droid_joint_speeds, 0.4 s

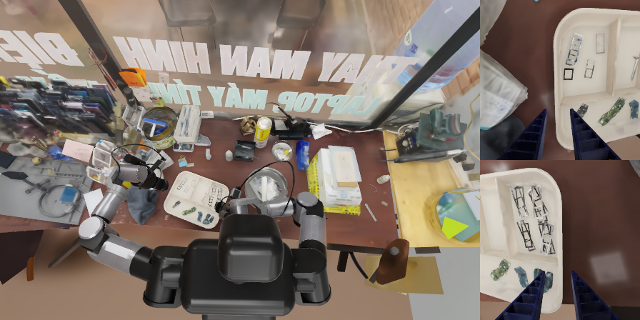R joints -59 -24 73 -118 -38 84 31, 242 75 73, 25 26 -93, -32 -89 -33, 33. L joints -32 76 -37 -84 96 68 101, 348 362 74, 5 -30 -95, -33 -91 27, 31. Camera 68 7 1322, 33 -1 -94, 2 -100 1

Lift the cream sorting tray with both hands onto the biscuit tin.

[0.00, 0.00, 0.00, 0.01, 0.01, 0.00, 0.00, 0.69, 0.00, 0.00, 0.00, 0.00, 0.00, 0.00, 0.00, 0.71]
